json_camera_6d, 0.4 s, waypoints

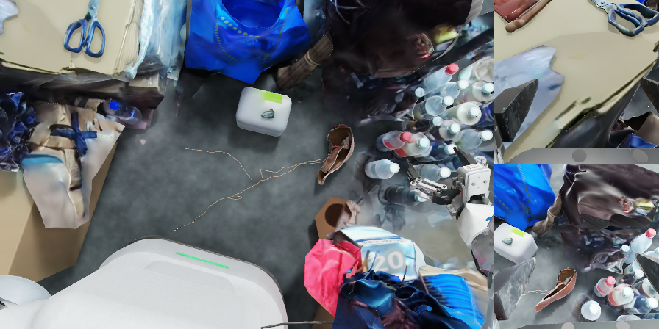R 380 -22 707, -12 -70 70, 97 -25 -8, 98. L -533 -243 686, 60 -49 63, 64 77 -1, 95. Camera 1203, 0 -6 -100
{"right": {"position": [0.380, -0.022, 0.707], "rotation": [-0.229, -0.671, -0.706, 0.966, -0.246, -0.079], "gripper": 0.098}, "left": {"position": [-0.533, -0.243, 0.686], "rotation": [0.482, -0.411, -0.774, 0.636, 0.771, -0.013], "gripper": 0.095}}

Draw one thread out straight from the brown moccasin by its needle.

{"right": {"position": [0.288, -0.078, 0.757], "rotation": [-0.552, -0.651, -0.521, 0.816, -0.551, -0.176], "gripper": 0.089}, "left": {"position": [-0.421, -0.191, 0.689], "rotation": [0.627, -0.318, -0.711, 0.429, 0.903, -0.025], "gripper": 0.080}}
